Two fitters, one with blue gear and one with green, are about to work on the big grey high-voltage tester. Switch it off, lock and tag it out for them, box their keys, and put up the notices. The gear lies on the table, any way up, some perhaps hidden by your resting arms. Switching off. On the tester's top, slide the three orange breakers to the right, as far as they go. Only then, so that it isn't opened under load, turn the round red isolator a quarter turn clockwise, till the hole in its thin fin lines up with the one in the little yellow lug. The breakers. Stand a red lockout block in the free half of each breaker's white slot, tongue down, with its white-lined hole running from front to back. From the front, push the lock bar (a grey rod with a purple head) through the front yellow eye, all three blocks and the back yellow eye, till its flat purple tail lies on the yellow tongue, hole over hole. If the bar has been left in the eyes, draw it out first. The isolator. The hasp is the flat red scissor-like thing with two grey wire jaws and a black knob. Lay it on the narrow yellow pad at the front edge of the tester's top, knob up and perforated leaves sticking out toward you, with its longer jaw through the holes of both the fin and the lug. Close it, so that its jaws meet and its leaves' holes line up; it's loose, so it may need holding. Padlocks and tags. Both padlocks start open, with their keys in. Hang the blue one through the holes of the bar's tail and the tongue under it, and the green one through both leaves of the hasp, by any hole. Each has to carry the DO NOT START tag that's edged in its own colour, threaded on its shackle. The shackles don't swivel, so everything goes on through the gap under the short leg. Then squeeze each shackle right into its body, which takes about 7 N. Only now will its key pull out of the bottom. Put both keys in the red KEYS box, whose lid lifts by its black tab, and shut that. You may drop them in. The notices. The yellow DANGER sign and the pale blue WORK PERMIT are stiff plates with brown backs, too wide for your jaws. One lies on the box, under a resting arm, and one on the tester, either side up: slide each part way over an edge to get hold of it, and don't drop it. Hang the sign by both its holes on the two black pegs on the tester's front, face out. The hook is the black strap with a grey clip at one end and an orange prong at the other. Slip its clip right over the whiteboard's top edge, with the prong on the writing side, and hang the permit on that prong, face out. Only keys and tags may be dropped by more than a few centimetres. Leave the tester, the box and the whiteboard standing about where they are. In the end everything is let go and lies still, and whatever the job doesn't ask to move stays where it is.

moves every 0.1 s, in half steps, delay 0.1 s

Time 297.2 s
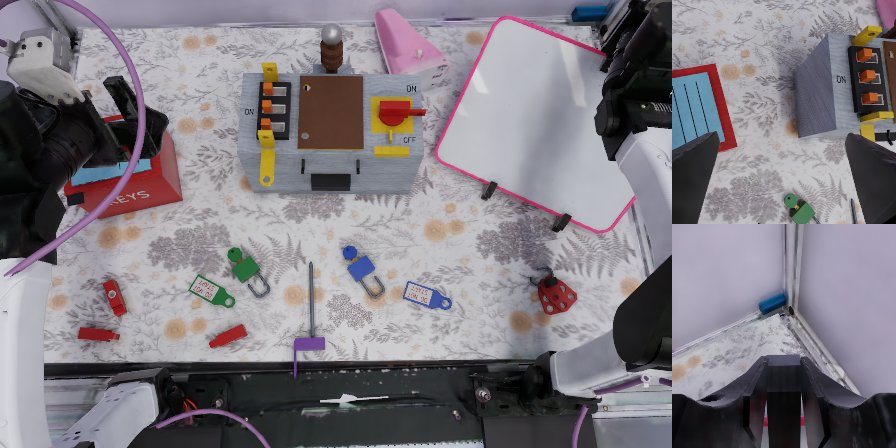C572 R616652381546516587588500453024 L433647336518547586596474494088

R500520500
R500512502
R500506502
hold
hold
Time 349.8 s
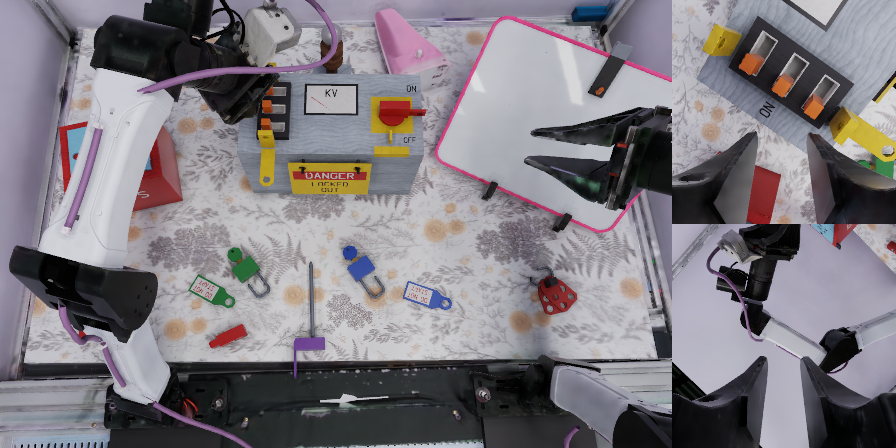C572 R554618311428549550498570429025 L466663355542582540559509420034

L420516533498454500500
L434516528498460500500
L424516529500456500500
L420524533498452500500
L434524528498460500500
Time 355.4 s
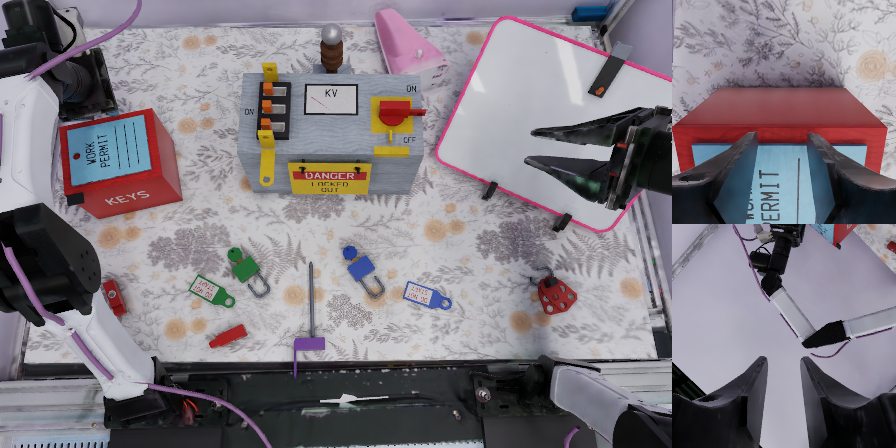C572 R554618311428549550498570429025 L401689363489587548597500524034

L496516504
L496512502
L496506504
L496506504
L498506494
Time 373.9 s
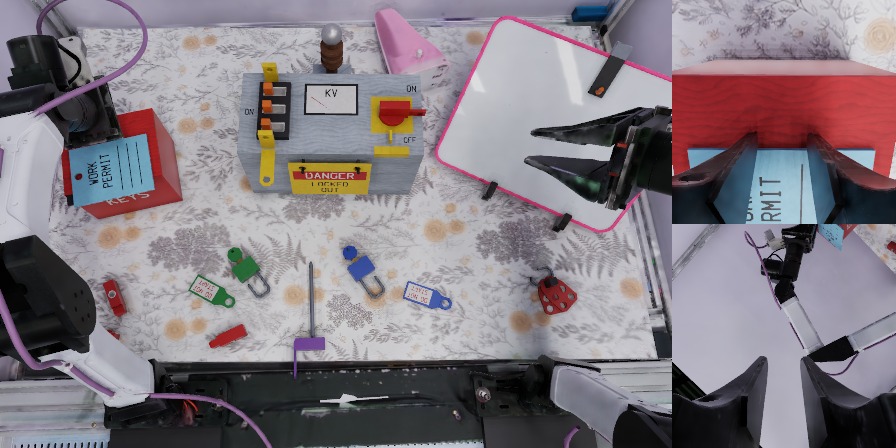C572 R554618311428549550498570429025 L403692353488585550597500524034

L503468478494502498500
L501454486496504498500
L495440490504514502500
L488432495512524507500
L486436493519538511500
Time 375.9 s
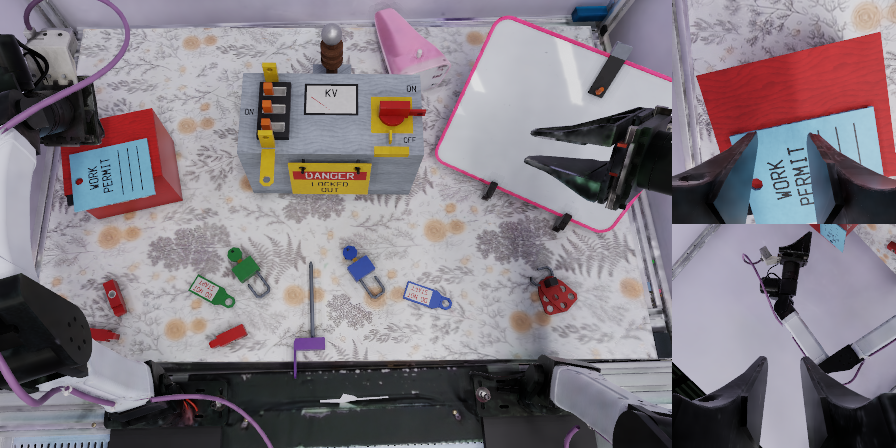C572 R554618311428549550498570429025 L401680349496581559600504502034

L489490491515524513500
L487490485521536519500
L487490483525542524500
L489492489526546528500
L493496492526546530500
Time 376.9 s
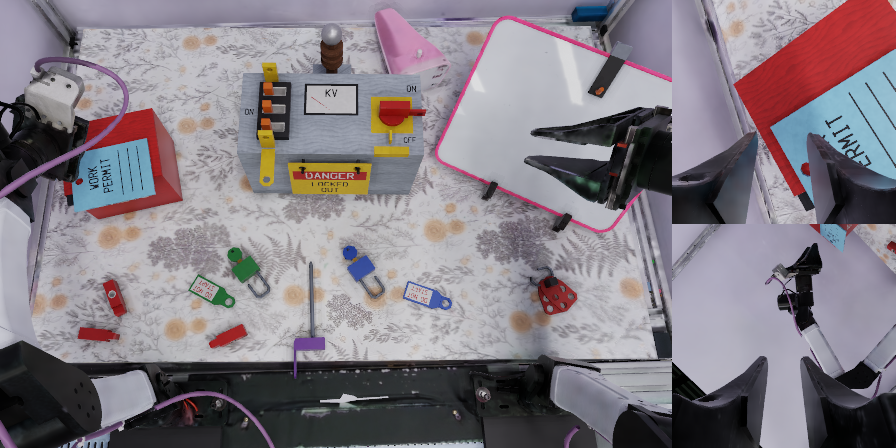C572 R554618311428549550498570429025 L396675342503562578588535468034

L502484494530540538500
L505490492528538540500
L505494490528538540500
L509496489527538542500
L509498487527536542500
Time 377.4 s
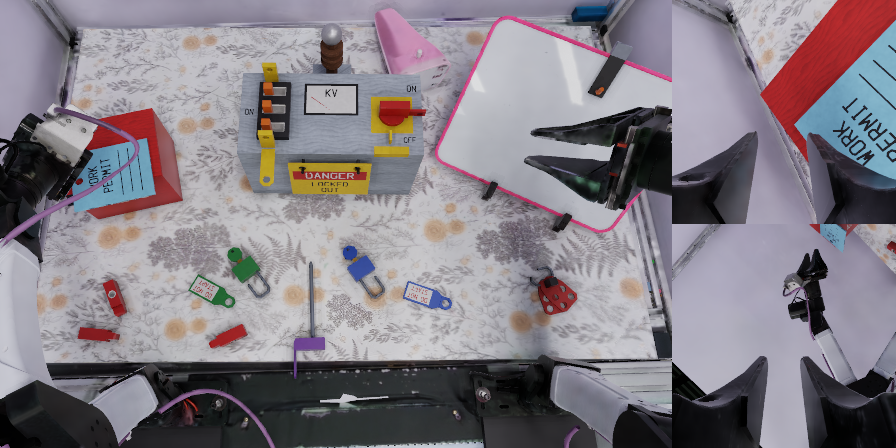C572 R554618311428549550498570429025 L396672338508549587570559460034

L513498485525536544500
L515496485525534544500
L515492485527532544500
L517492483527530544500
L519492483527530544500
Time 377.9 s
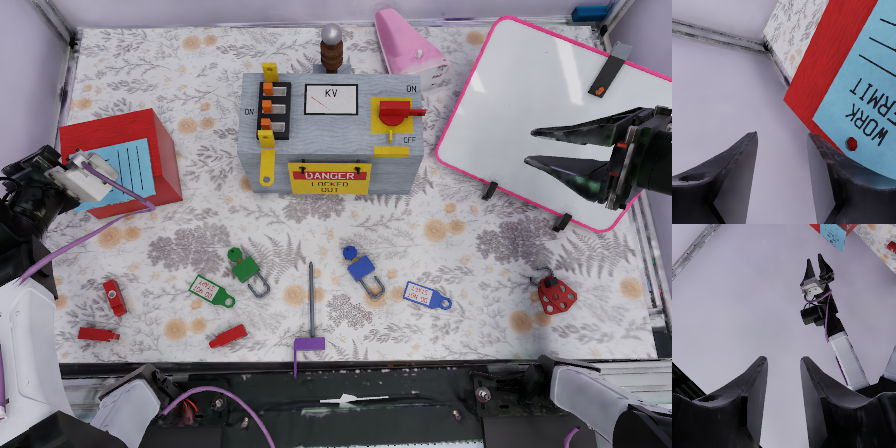C572 R554618311428549550498570429025 L397671333511538592547579461034

L519490483525528544500
L523496481525528546500
L525504478523526546500
L532534470519528543500
L536558462515528543500
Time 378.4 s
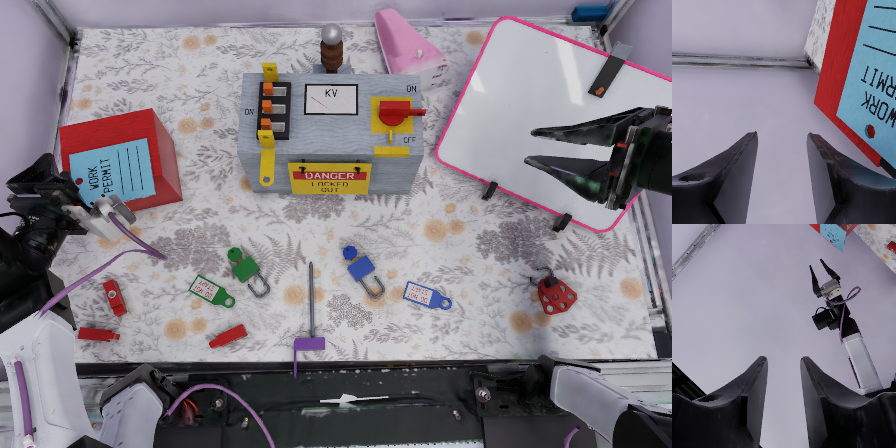C572 R554618311428549550498570429025 L401669328516527595518594471034

L530558472510522533500
L530562476502520524500
L525554482501516516500
L523560479497514512500
L521556483496510506500
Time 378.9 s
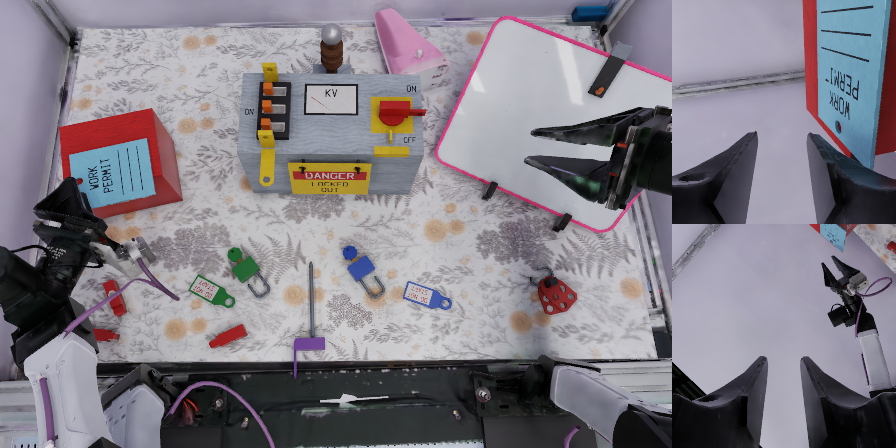C572 R554618311428549550498570429025 L405677322521525595498597475034

L519550485496510504500
L517544487496508502500
L517544487494508500500
L517544487494506498500
L515540489494506496500
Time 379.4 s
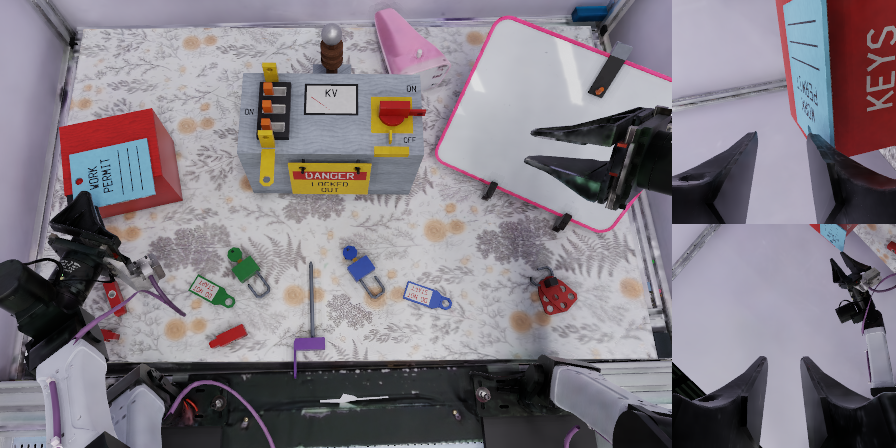C572 R554618311428549550498570429025 L408684319524526594492597475034

L513540489492504495500
L513538491492504495500
L513538491492504495500
L515540489492504494500
L513536491492504494500
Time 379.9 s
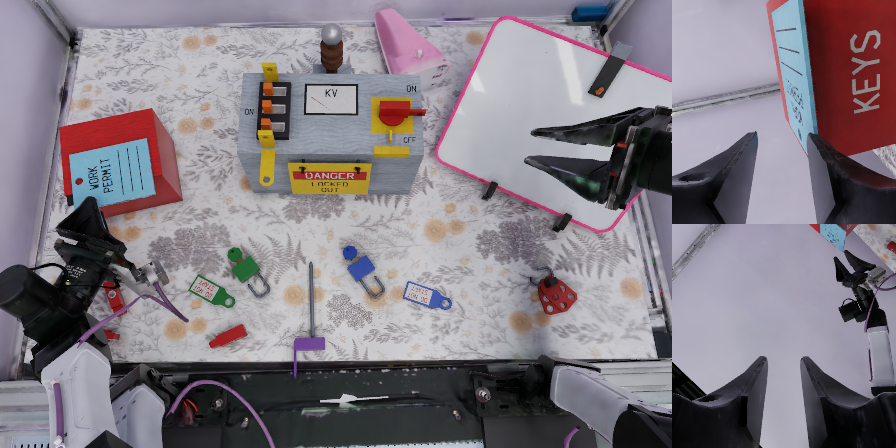C572 R554618311428549550498570429025 L409686318525527593490596475034

L510530495493504492500
L508524497495504492500
L508524497493502492500
L506524496493502492500
L508526497493502492500
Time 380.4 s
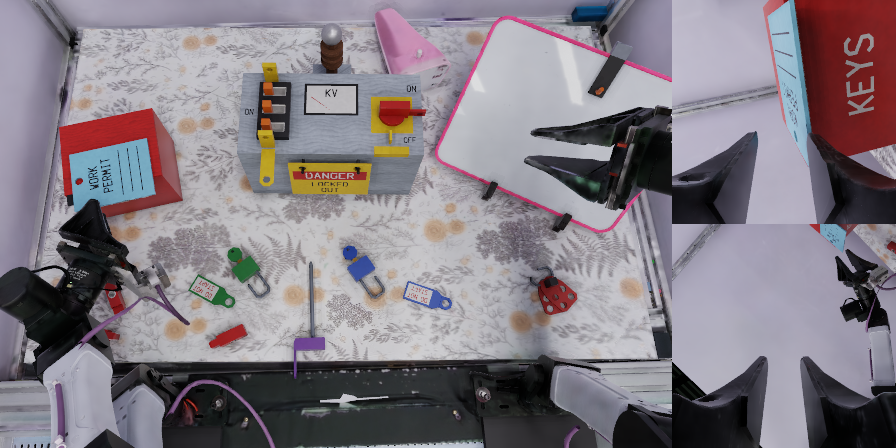C572 R554618311428549550498570429025 L409687317525526593489596475034

L508526497493502492500
L506524496492502494500
L504514498496502496500
L502506498
L502504498
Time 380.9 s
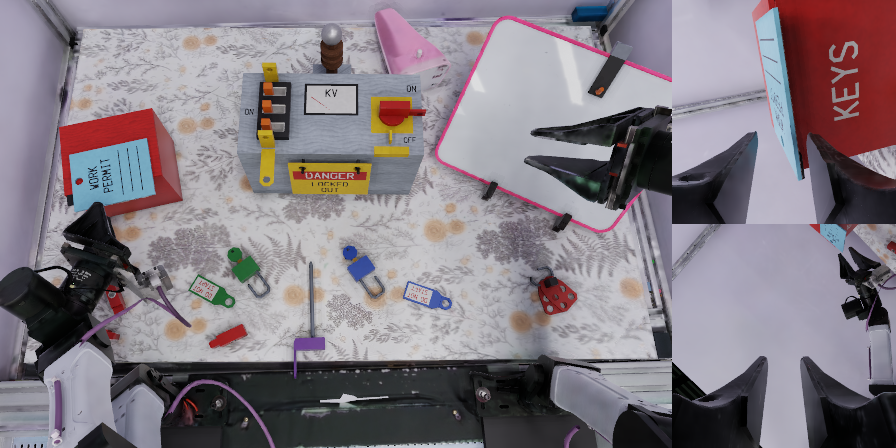C572 R554618311428549550498570429025 L410690317527528592492596473034

hold
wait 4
L501502512500498500500
L504504524500496502500
L506506534
L502504538502494502500
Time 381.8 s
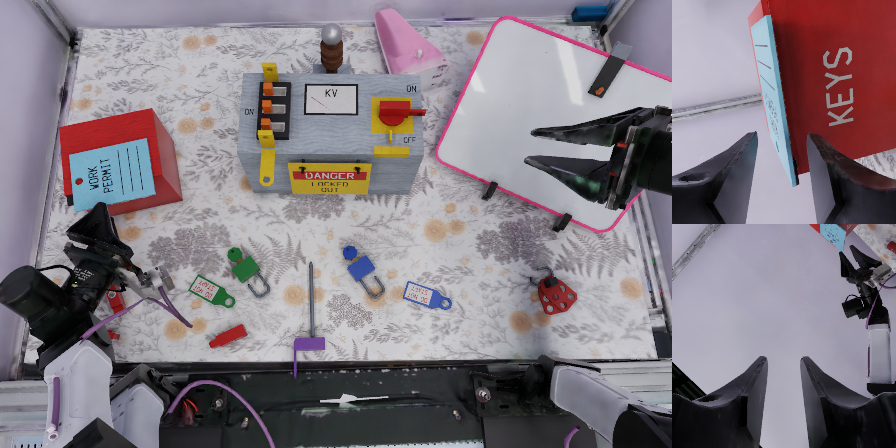C572 R554618311428549550498570429025 L411691318529529591492596472034

L492496534504490502500
L486490529504488502500
L488486527506490504500
L490488527506490504500
L490488527506490502500
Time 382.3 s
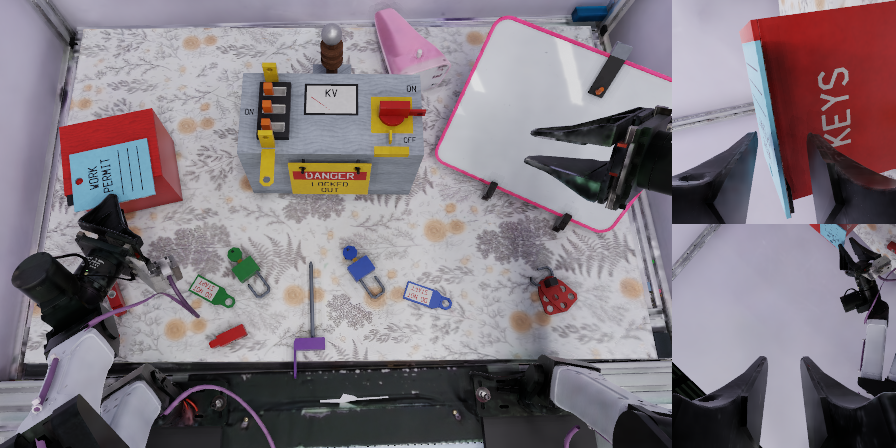C572 R554618311428549550498570429025 L413694322529531591492595470034

L490486527506490502500
L488484525506492502500
L489482521506492502500
L487480517506492502500
L487476517508492505500
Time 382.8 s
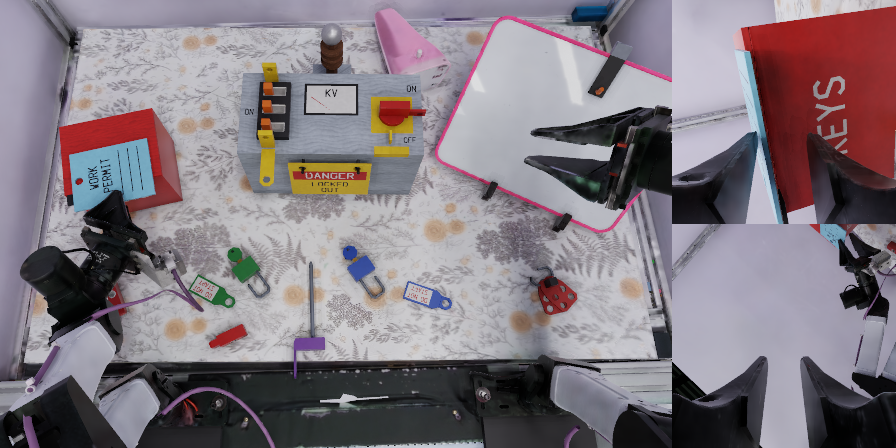C572 R554618311428549550498570429025 L413696325528531591493595469034

L487476515508492505500
L489478515508494503500
L489478513506494502500
L489482513506494502500
L491482509504496502500
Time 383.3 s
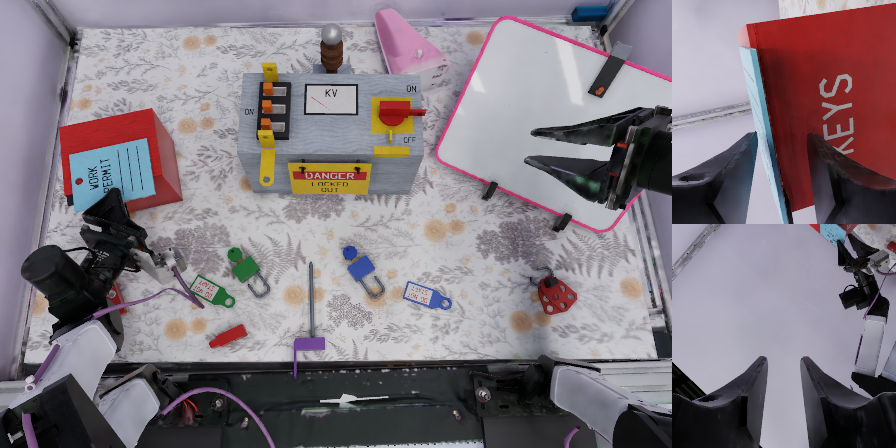C572 R554618311428549550498570429025 L413695325527530591493595470034

L493484510
L494488506
L498492504
hold
hold
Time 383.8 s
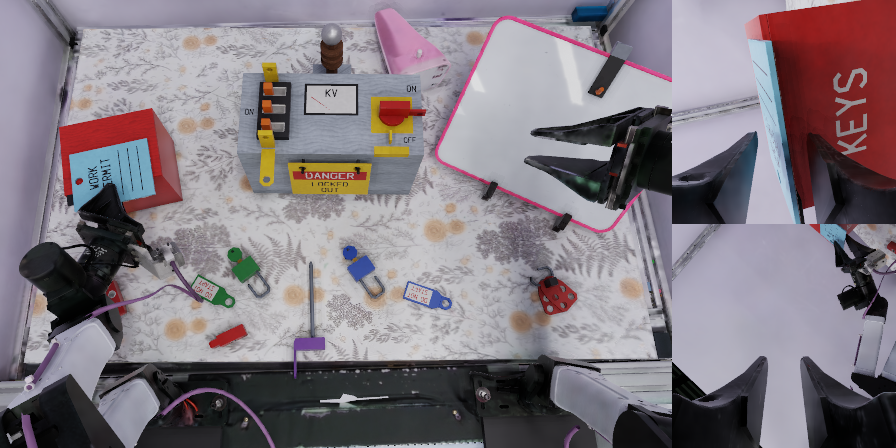C572 R554618311428549550498570429025 L412693327525529592492596472034

hold
R496500496504498500508 L500500500500500500466
R495500492508494503508 L502500500500500500466
R489498481520488503507 L502482500500500500478
R484492469530480504500 L505488492492500495494
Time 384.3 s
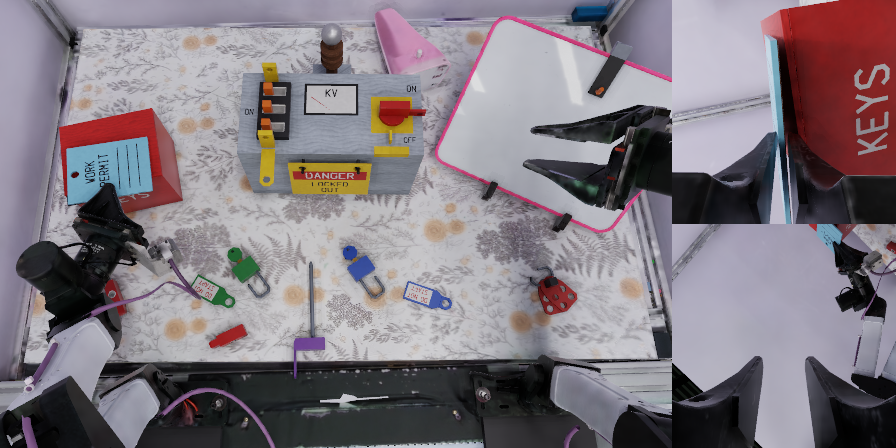C572 R554618311428549550498570429032 L411688328524525594489597477006

R479486455544472507500 L505484484485500491500
R475480448552468507500 L507464482486500493500
R475486446556466508500 L508450474488500493500
R478486444560464508500 L508438470492500495497
R480488443562464508500 L516442471494502496497
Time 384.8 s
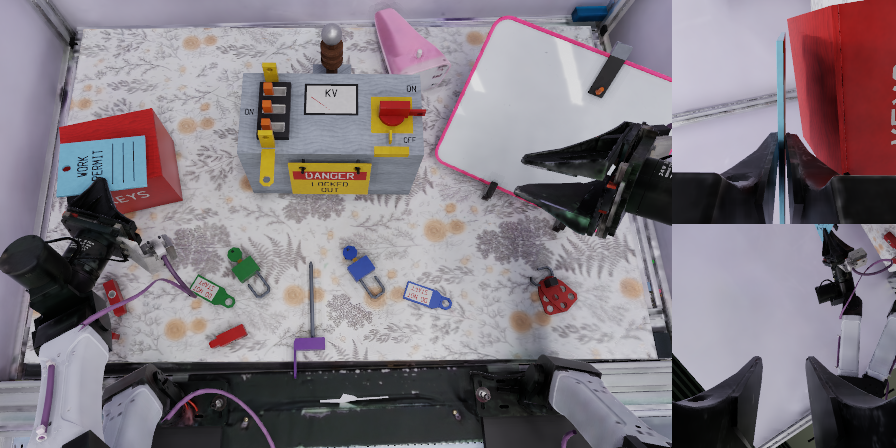C572 R550619303420537548504582443033 L412679326524527593490596475004

R482488441562466506500 L524448475494508496497
R483492445558468506500 L545458493496518494497
R485498449554470503500 L566462508499526492497
R489504457550472503500 L581460519503532492497
R490510461546474503500 L593460524506536492497
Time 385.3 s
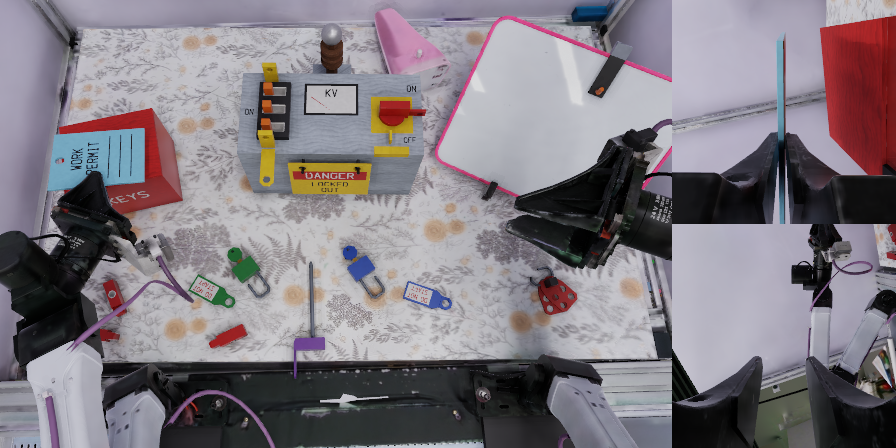C572 R547620294412521542509595470033 L418669324530527592490596475004

R492512461544476503500 L590460528508536493497
R493512459544478503500 L590458530510536493497
R496506468536482502500 L565462522512528495497
R501520486528486502500 L567452520516528495497
R506534506522488499500 L571448517518528495497
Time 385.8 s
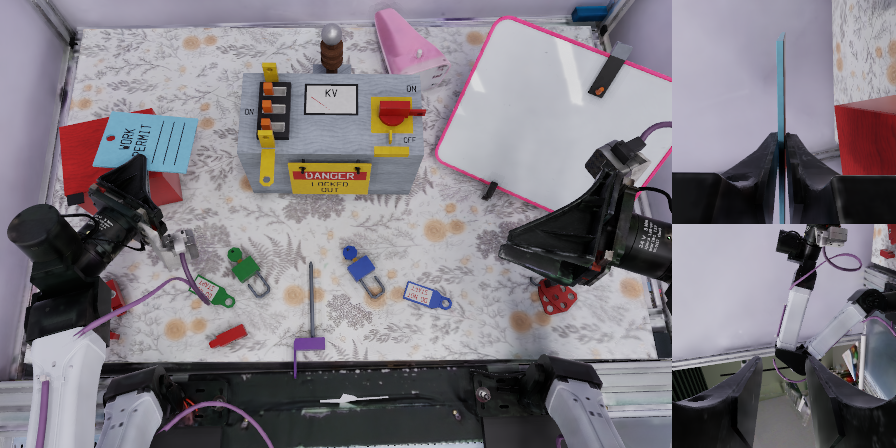C572 R546623286407512536510599494033 L434665329549525584490597477004

R509556521516490499500 L591444520518534495497
R507546518514492501500 L573448515518528495497
R505536518512494501500 L569448512518528495497
R505526514510496501500 L572448509518528493497
R505522516508498501500 L590444508518532493497
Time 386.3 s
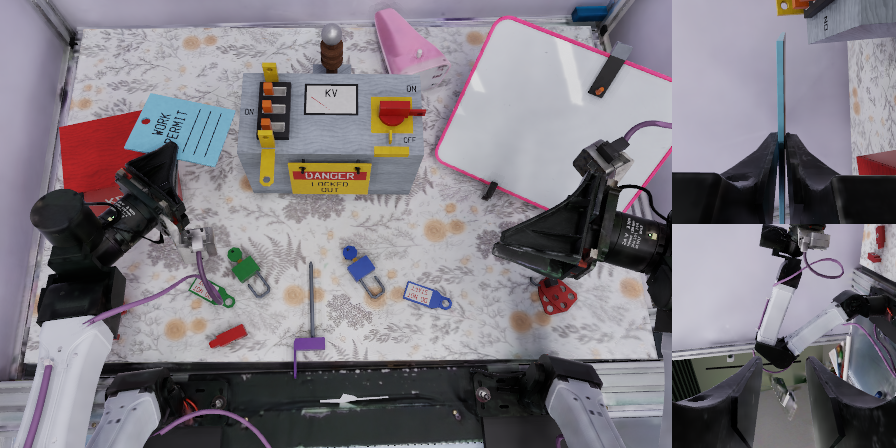C572 R547633291407511534511599496033 L448661332562520576490598482004

R505518512506498500500 L576450503516528493497
R503518510 L572448499516528493497
R503514510 L572450497516528493497
R503516510502498500500 L590448496517532491497
R503512508 L574454495514528493497
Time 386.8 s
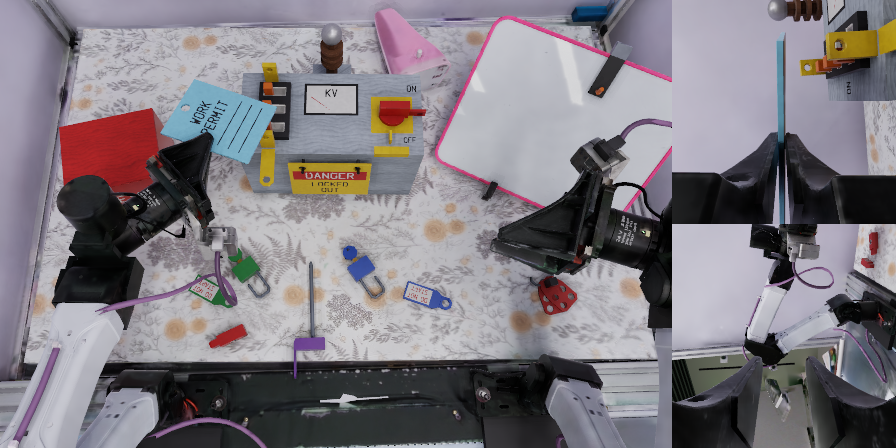C572 R548635293407511534511599498033 L463656332575515564491599488004

R504508506 L571454491515526491497
R502506502 L571452489515526491497
L587450484517530489497
R500502496 L573456485515526491497
R500502496 L567456482515526491497
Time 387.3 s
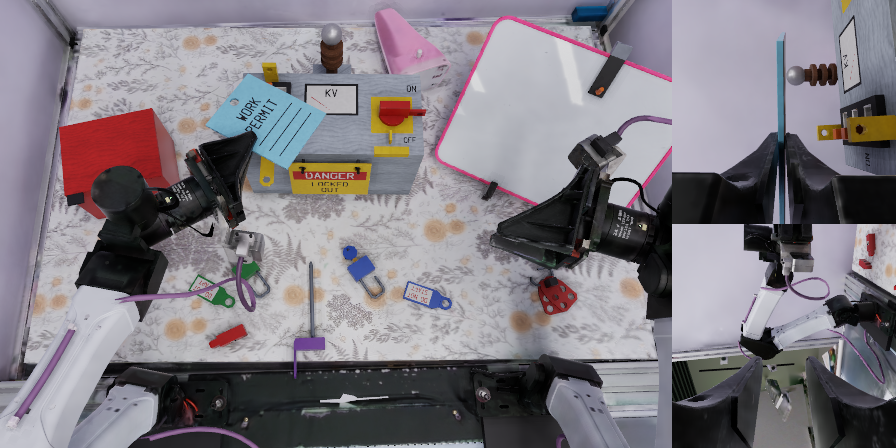C572 R548637294407512534511599497033 L478653330586510551494599491004

R500502496 L568454478515526491497
R500500496 L584450471515530489497
R500500496 L570456474513526491497
R498500496 L566458470513524489497
L566458468513524489497
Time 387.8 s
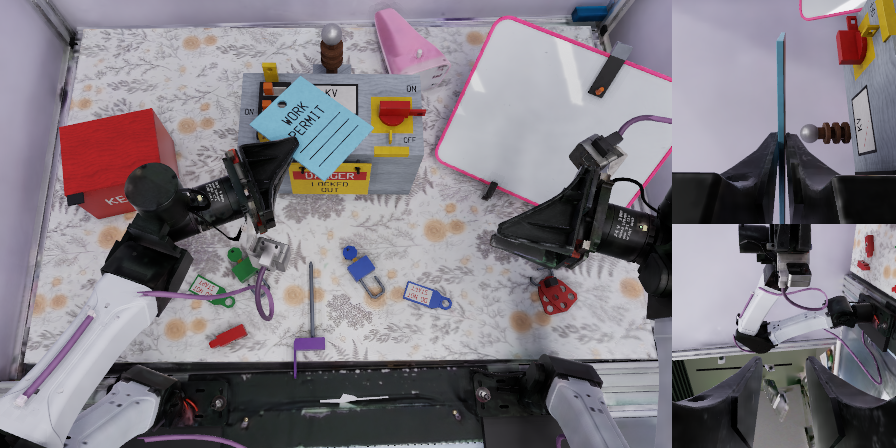C572 R548637294407511534511599498033 L491650326592506538496600494004

L579456461513530489497
L562460470511524491497
L558458468511522489497
L561460462511524489497
L575460451511530487497
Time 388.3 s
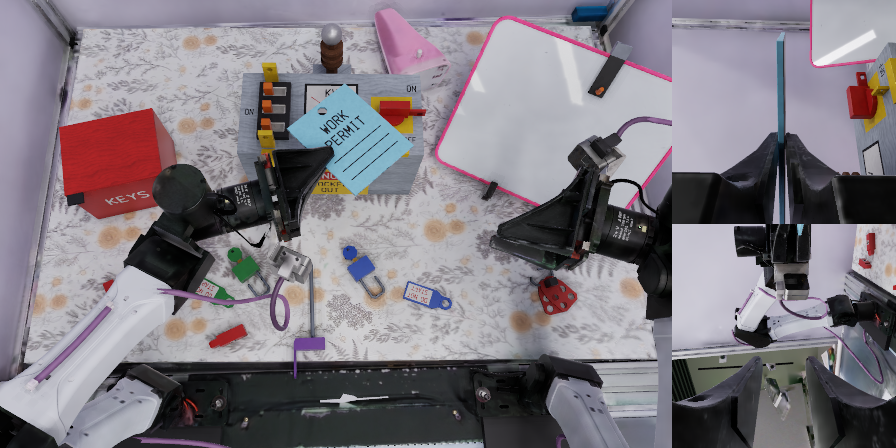C572 R548637294406511534511599498033 L504646319597501524500600495004

L559464462511524489497
L553462459511522489497
L553460455511522487497
L561458448511526487497
L553464455509522489497
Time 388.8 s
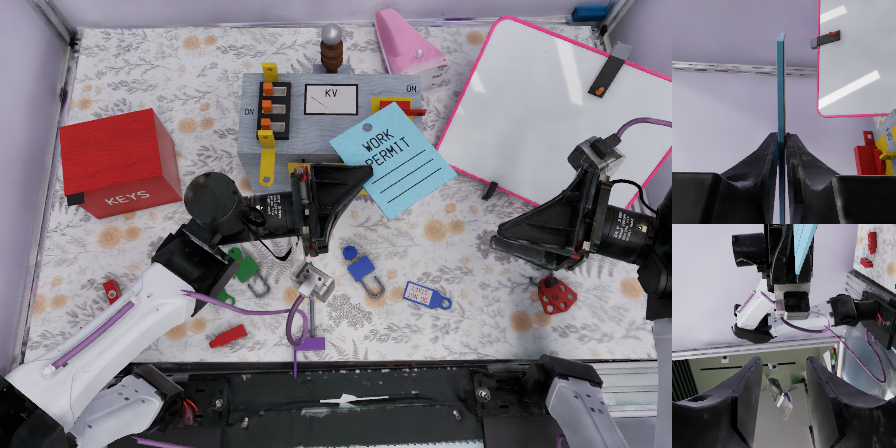C572 R548637294406511534511599497033 L516644311600497508503600496004

L540468463509518489497
L530468468509514491497
L526470470509514491497
L524472473507512490497
L519474477507510490497
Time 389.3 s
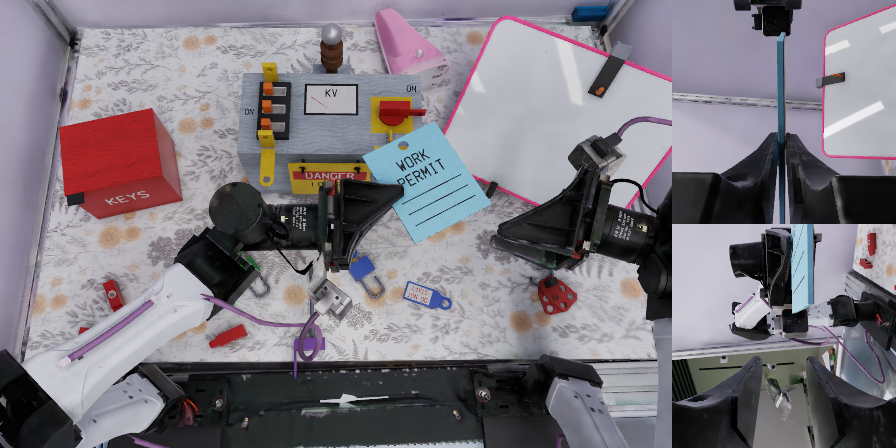C572 R548637294406511534511599497033 L523642305600494499505600496004

L517476481506510492497
L511476487506506492497
L511476489508506493497
L511478487506506492497
L513478483506508492497
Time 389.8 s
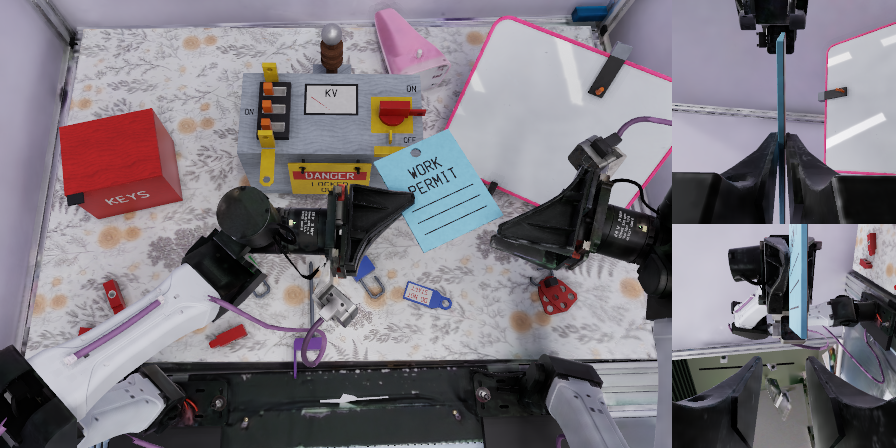C572 R548637294406511534511599497033 L526641302600493496507600496004

L511478487506506492497
L507478490506504492497
L504478494508504493497
L502480496506502494497
L502482498506502494497
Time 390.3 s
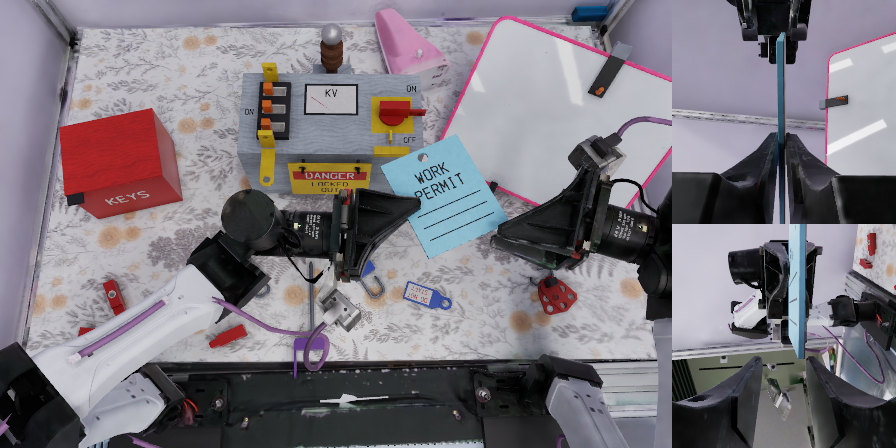C572 R548637294406511534511599497033 L527641301600492494507600496004

L500482496506502494497
L500484496506502494497
L500490496504502496497
L500494498
hold
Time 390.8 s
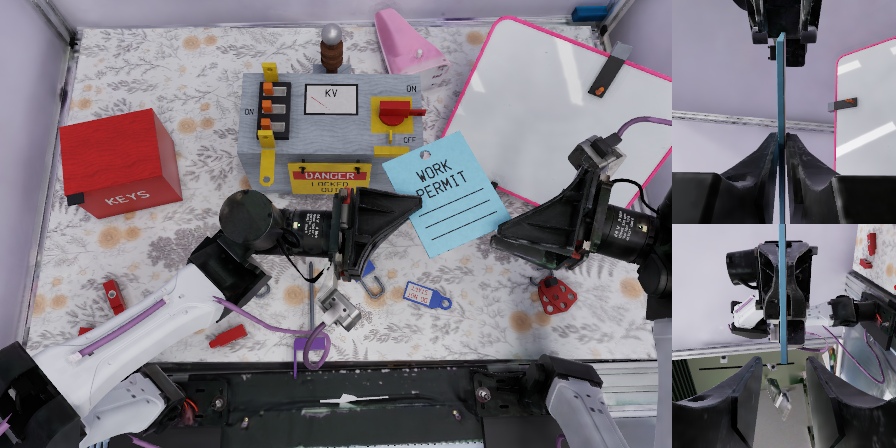C572 R548637294406511534511599497033 L527639300599490493510600498004

hold
hold
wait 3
R490500503500502500500
R478500505502504498500
R469500508502506498500
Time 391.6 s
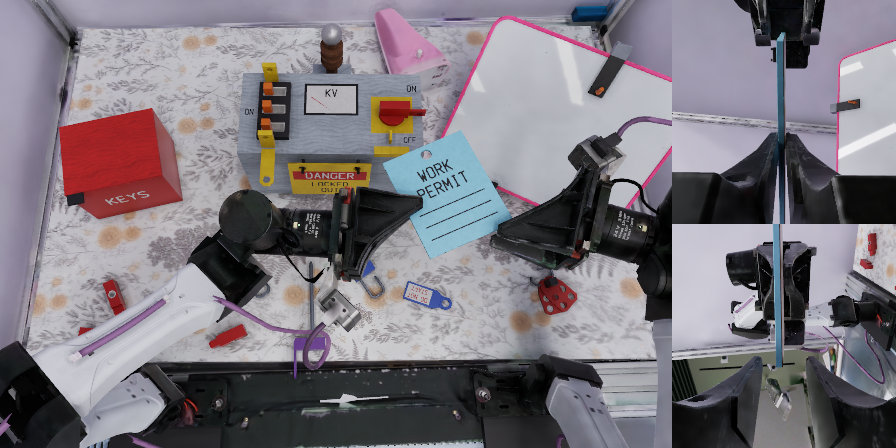C572 R547637294406511533510599497033 L527638300599490492510599499004

R467494514502510498500
R480492525502512498500
R486496529500514498500
R488498531500512498500
R490500523500510498500
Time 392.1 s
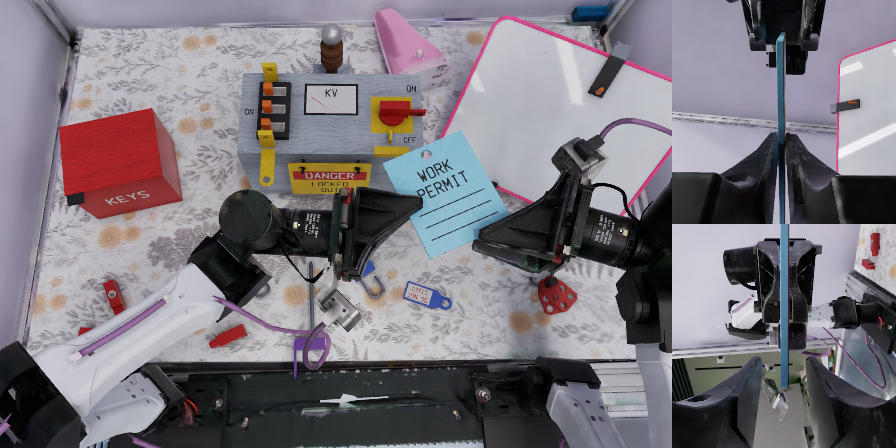C572 R542636293406510534511599500033 L527638300599490492510599499004

R488504523498510500500
R489504521498510500500
R489504519498508500500
R489502521500508498500
R488500523500508498500
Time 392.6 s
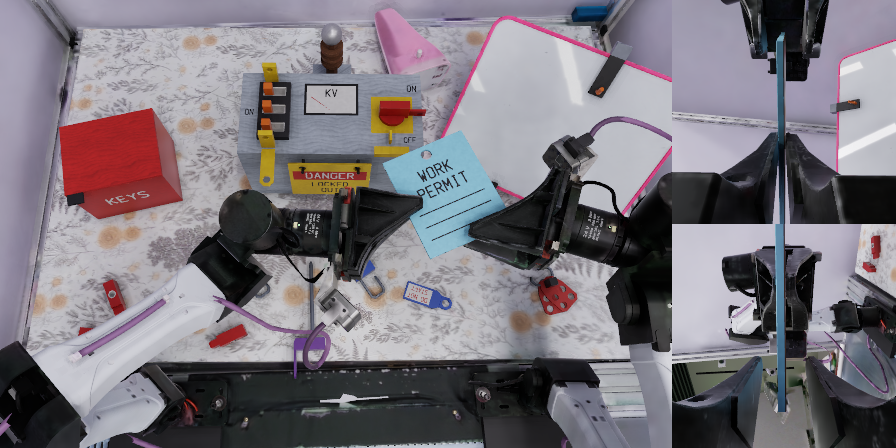C572 R540637294407511534511599498033 L527638300599490492510599499004

R491502521500508498500
R493500518500508500500
R497500518500508500500
R499502516500508500500
R499502516500508498500
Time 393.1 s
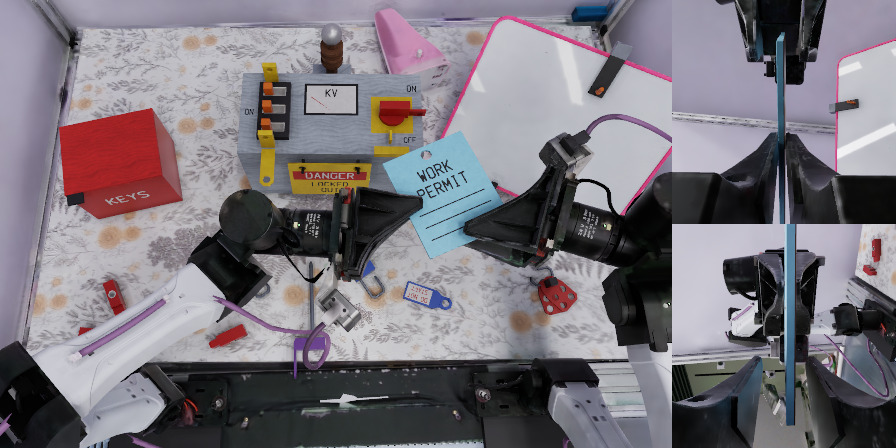C572 R539637295407510534511599499033 L527639300599490492510600499004

R499502514500508498500
R499502512
R499500508
R502500506
hold
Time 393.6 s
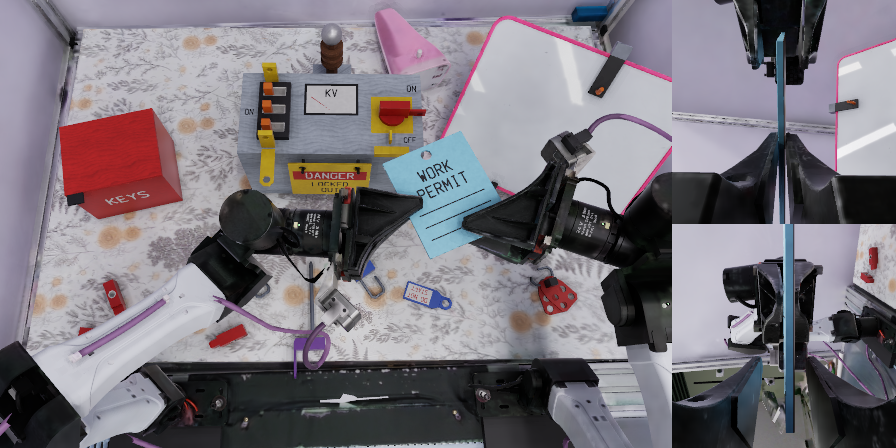C572 R539637297408511538512599499033 L527639300599490492510600498004

hold
hold
hold
hold
R500498498500498500467
R500498498500498500467 L498502500
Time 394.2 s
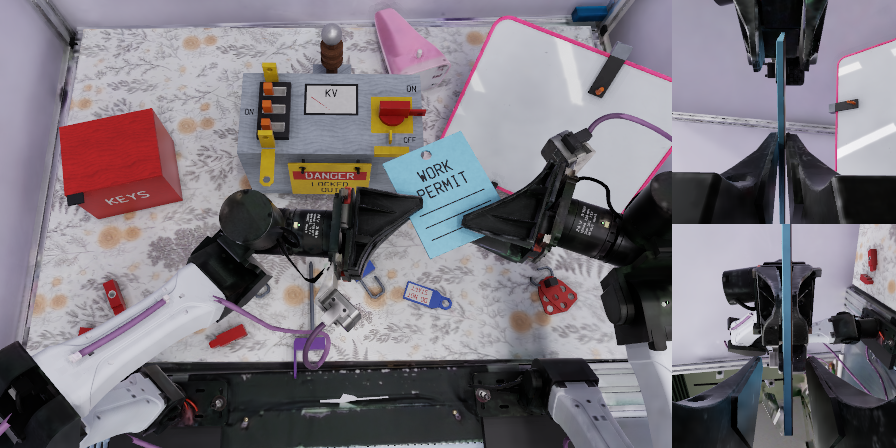C572 R539637297408511538512599498028 L527639300599490492510600498004

R500498498500498500477
L500504500
L500504500498500502523
L500504500498500502523
L500504500498500502520
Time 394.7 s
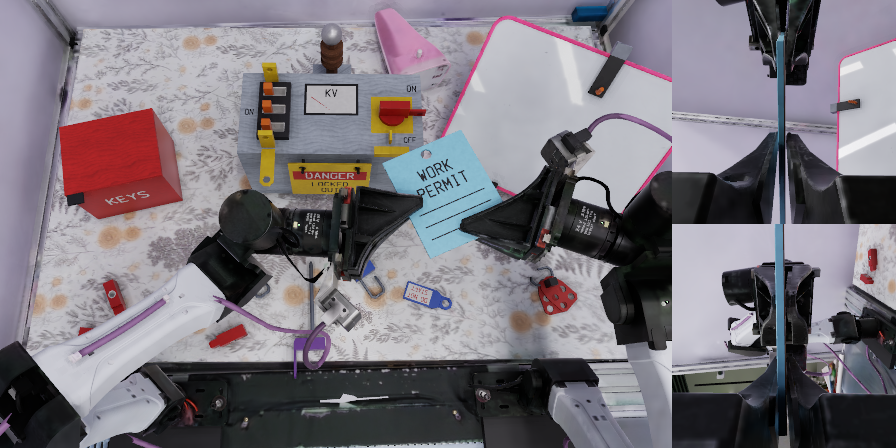C572 R539637297408512538512599498004 L527638300599490492510599499015

R498496496 L500504500
R498496496
R500494494
R500494496
R500496496 L486502501
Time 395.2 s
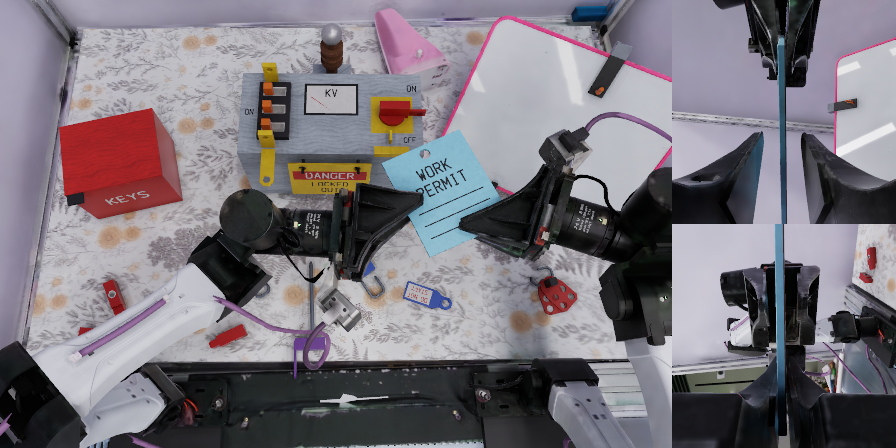C572 R539638297408512537512599497004 L527639300599491492509600498026

R498498496 L472502502
L458504501
L446506499
R510502525502508500497 L446510495
R519504547502516502497 L450510491
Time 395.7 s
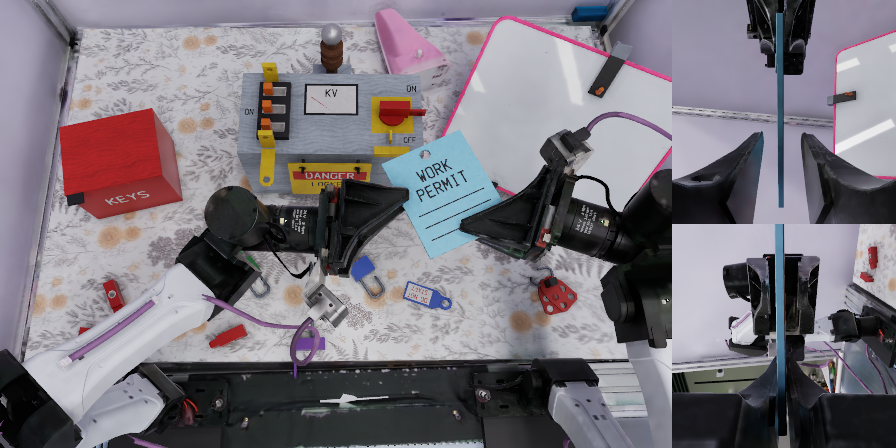C572 R539637297408511537512599498004 L521639302599491494509600498026

R531512572504524502497 L469508490
R540518589506528502497 L481506489
R544526595504530502497 L491504487
R550534595504532502497 L493506490
R554536592506534502497 L493506492
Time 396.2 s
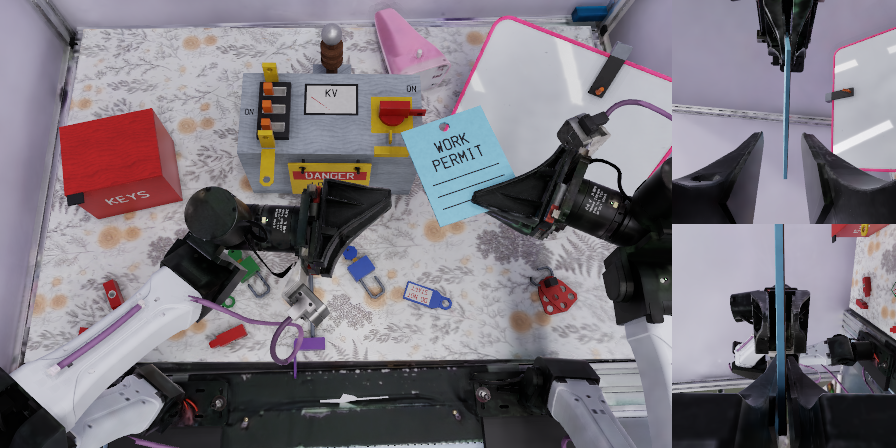C572 R545640310413510548510599498004 L518639302599491492509600497026

R557532586510536503497 L493506492
R563532584510536503497 L494504494
R567532582510538503497 L496498498
R571532579510538503497
R575532573512538503497
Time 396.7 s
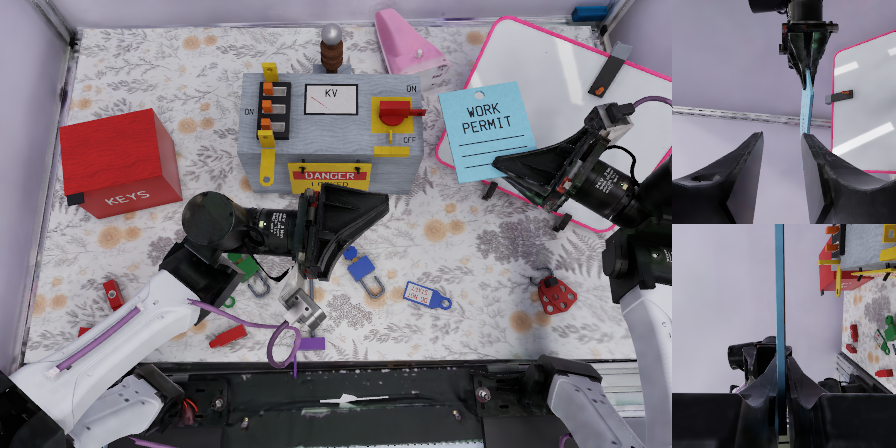C572 R556646323424508564509600499004 L517640300599490491510600498026

R580534567512538503497
R582532563512538503497
R586532558514540503497
R589530552514540503497
R589530546516540503497
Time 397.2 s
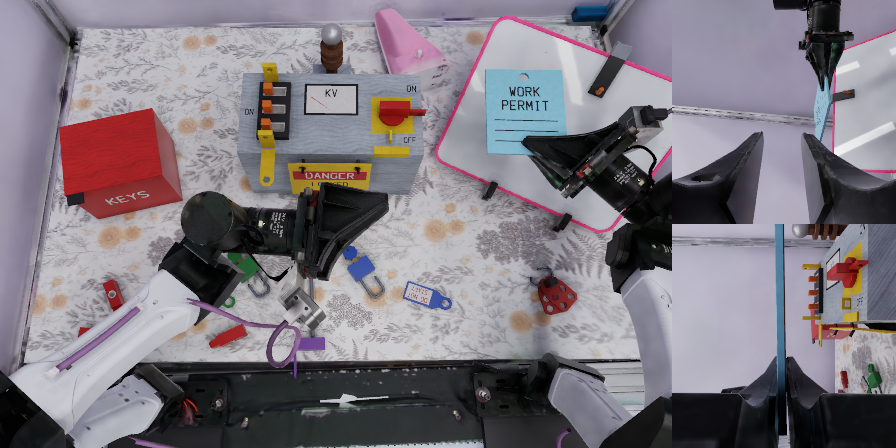C572 R570654333438504578507600500004 L517640301599490492510600498026

R594528538516542503497
R594528532516542503497
R593524526516540503497
R585522519516538501497
R571520513516534501497
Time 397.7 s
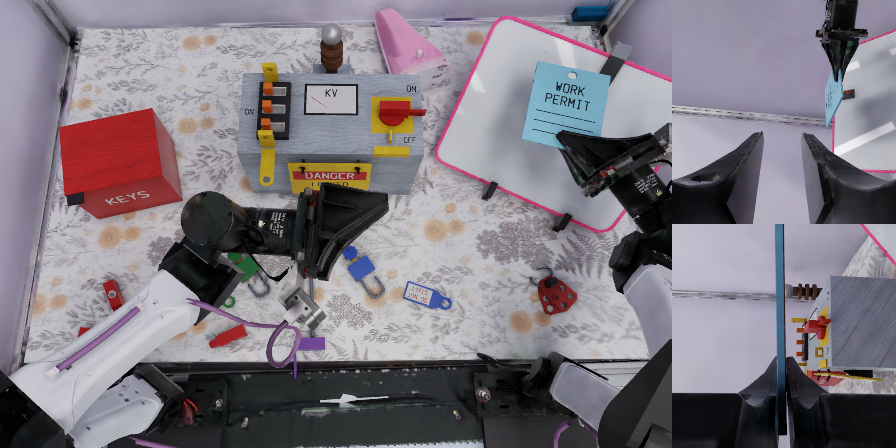C572 R585660338454500589506600503004 L517640301599490492510600498026

R560516508514528501497
R546510507514522501497
R534510506510518501497
R522514505508514501497
R516518505506512500497
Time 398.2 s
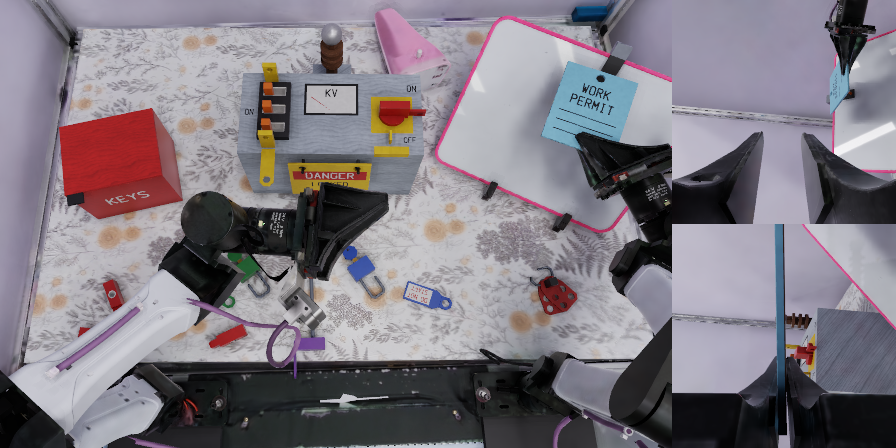C572 R593664340463496593507600507004 L517640301599490492510600498026

R514516505506510502497
R514518505504510502497
R514516505504510502497
R514516505504510502497
R514518505504510502497
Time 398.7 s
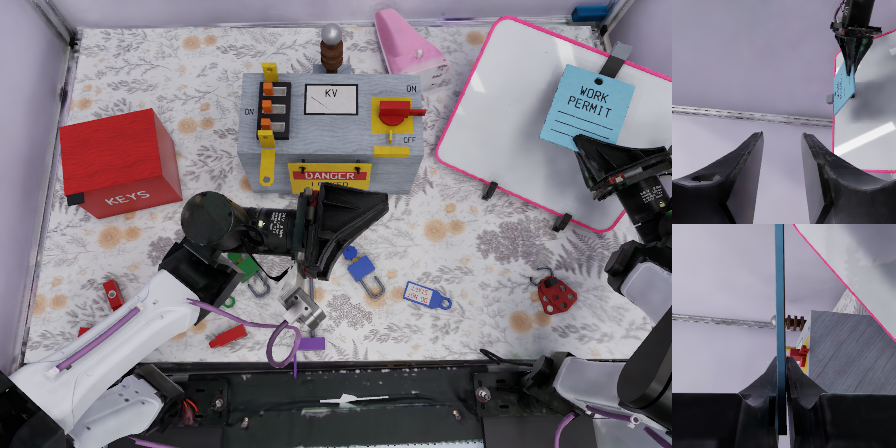C572 R594667340464495593507599508004 L517640301599490492510600498026

R512514503504510502497
R512508501504510502497
R510502501504510502497
R510500501504510502497
R510502501502510502497
